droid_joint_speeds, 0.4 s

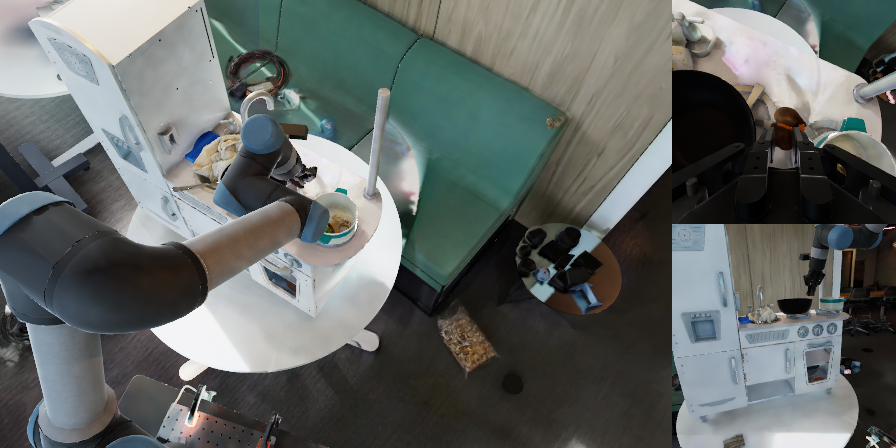R joints -191 -65 102 -148 -88 -20, 689 15 581, 36 -3 -93, 16 -98 10, 18. Camera 52 -321 1535, 49 18 -85, 35 -94 0

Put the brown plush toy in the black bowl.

[0.19, 0.00, -0.09, 0.22, 0.01, -0.08, 0.78]
